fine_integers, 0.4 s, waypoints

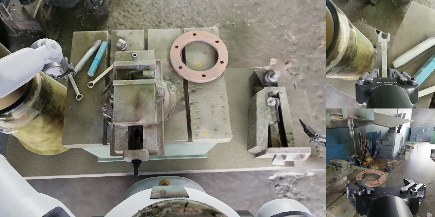R 304 -455 280, 88 40 -25, 41 -91 0, 102. L 588 409 14, 24 12 -97, 43 -90 0, 31. Camera 91 11 966, 33 -1 -94, -4 -100 0
30372,-45539,27966,-22460,-4849,-17435,10180,58796,40879,1400,-29788,-6765,-3964,3135

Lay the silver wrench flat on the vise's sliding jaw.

30372,-45539,27966,-22460,-4849,-17435,10180,58734,40862,1346,-29799,-6781,-3945,0
